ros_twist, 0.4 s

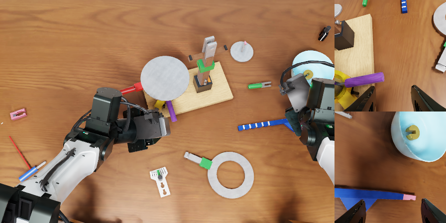R 332 -321 98, 55 -28 -79, 31 -81 50, 49. L 276 53 96, 26 -77 -58, -96 -17 -22, 33. Camera 35 35 898, 33 1 -94, 1 -100 0

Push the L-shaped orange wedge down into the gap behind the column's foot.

right_twist: {linear: {x: -0.147, y: -0.172, z: -0.031}, angular: {x: 0.34, y: 1.20, z: -0.18}}
right_gripper: {position: 0.050}
left_twist: {linear: {x: 0.000, y: 0.000, z: 0.000}, angular: {x: 0.00, y: 0.00, z: 0.00}}
left_gripper: {position: 0.032}
